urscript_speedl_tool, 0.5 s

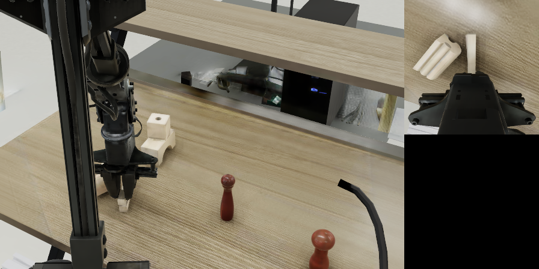R -110 471 572, 0 100 1, 99 0 -10, 9. Camera 502, 0 56 83, 100 0 0

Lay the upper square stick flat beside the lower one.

speedl(in_tool([-0.013, 0.020, -0.015, 0.29, -0.06, -0.08]), a=5)
rq_move(255)
